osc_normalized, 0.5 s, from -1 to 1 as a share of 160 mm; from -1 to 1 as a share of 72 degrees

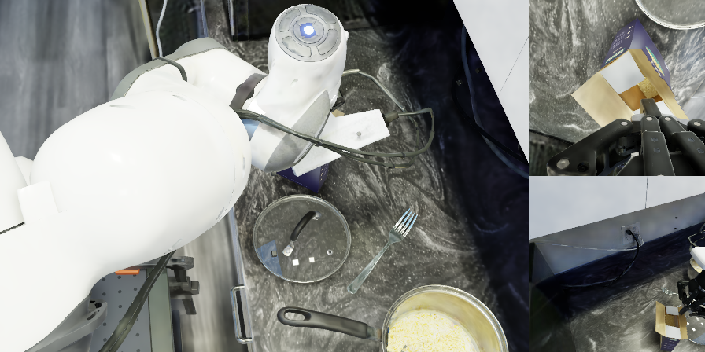R 445 217 181, 11 34 -93, -96 -20 -18, 0. Camera 286 -337 943, 9 52 -85, 98 -18 0

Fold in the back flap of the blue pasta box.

[-0.166, -0.082, -0.042, 0.014, 0.174, -0.501, 1.00]
